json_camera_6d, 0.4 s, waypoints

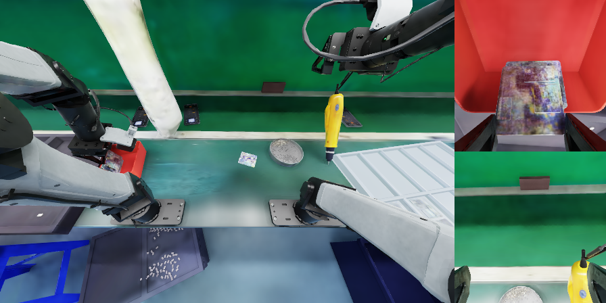R 272 -214 317, -2 -31 95, 100 0 3, 98. L -402 7 416, -31 62 72, 22 78 -58, 57. Camera 425, 0 -61 -80
{"right": {"position": [0.272, -0.214, 0.317], "rotation": [0.011, -0.950, -0.311, 1.000, 0.002, 0.027], "gripper": 0.098}, "left": {"position": [-0.402, 0.007, 0.416], "rotation": [0.924, 0.024, 0.381, 0.219, 0.785, -0.580], "gripper": 0.057}}

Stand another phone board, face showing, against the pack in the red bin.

{"right": {"position": [0.272, -0.214, 0.317], "rotation": [0.010, -0.950, -0.312, 1.000, 0.002, 0.027], "gripper": 0.098}, "left": {"position": [-0.401, 0.020, 0.431], "rotation": [0.924, 0.020, 0.381, 0.229, 0.771, -0.595], "gripper": 0.042}}
